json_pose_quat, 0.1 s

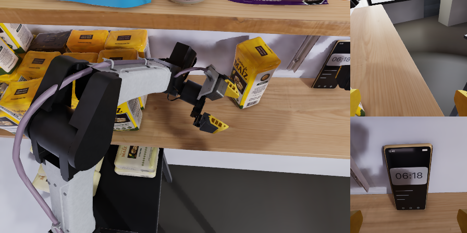R 463 -425 160, 90 2 -44, 2 -100 -1, 93. L 346 -87 117, -27 -93 -24, -95 30 -8, 93. Camera 59 0 569, 49 10 -87, 11 -99 -6
{"right": {"position": [0.463, -0.425, 0.160], "rotation": [0.010, -0.850, -0.007, -0.527], "gripper": 0.093}, "left": {"position": [0.346, -0.087, 0.117], "rotation": [0.478, 0.448, -0.648, 0.390], "gripper": 0.093}}

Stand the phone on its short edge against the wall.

{"right": {"position": [0.453, -0.424, 0.158], "rotation": [0.012, -0.852, -0.011, -0.524], "gripper": 0.094}, "left": {"rotation": [0.477, 0.448, -0.648, 0.389], "gripper": 0.094}}
